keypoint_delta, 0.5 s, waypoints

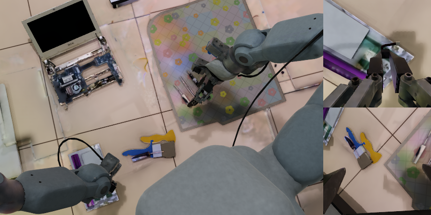R 104 1265 303, -48 83 -27, 37 48 80, 101. L -190 1395 24, 1 100 1, 83 0 -56, 11. Camera 1467, 0 98 20, 100 0 0

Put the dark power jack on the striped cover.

R500500500 L475548472491499503508500491
